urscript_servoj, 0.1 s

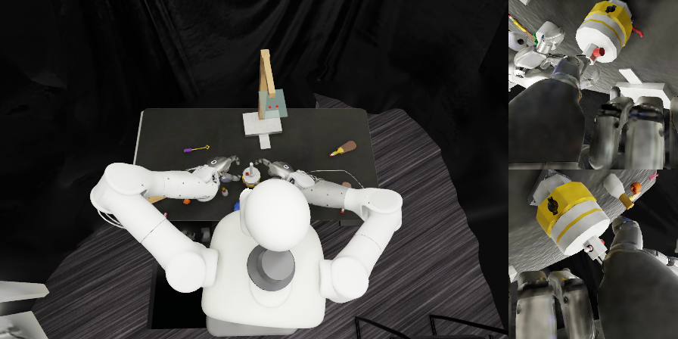R joints 80 -39 -30 100 -69 -26 -14, 408 46 104, -8 70 -71, -99 -11 0, 88, tips -54 -52 202, -52 -154 201, -17 -80 100, 3 -81 93, 21 -87 83. L joints 114 -52 -62 121 -56 -35 -22, 401 143 157, 8 -50 -86, 98 20 -3, 49, tips -40 74 200, -38 134 201, -13 80 100, 8 81 93, 26 87 83. Camera 1 43 1275, 35 2 -94, 9 -100 1
servoj([1.3895, -0.6738, -0.5160, 1.7525, -1.1996, -0.4460, -0.2494]) # right
rq_move(18) # right
set_thumb([-0.054, -0.052, 0.202]) # right
set_index([-0.052, -0.154, 0.201]) # right
set_middle([-0.017, -0.080, 0.100]) # right
set_ring([0.003, -0.081, 0.093]) # right
set_little([0.021, -0.087, 0.083]) # right
servoj([1.9835, -0.9003, -1.0775, 2.1033, -0.9843, -0.6147, -0.3895]) # left
rq_move(122) # left
set_thumb([-0.040, 0.074, 0.200]) # left
set_index([-0.038, 0.134, 0.201]) # left
set_middle([-0.013, 0.080, 0.100]) # left
set_ring([0.008, 0.081, 0.093]) # left
set_little([0.026, 0.087, 0.083]) # left

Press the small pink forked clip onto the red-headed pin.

rq_move(10) # right
set_index([-0.052, -0.153, 0.201]) # right
servoj([1.9785, -0.9014, -1.0702, 2.1036, -0.9843, -0.6156, -0.3956]) # left
rq_move(115) # left
set_thumb([-0.039, 0.075, 0.200]) # left
set_index([-0.038, 0.133, 0.201]) # left
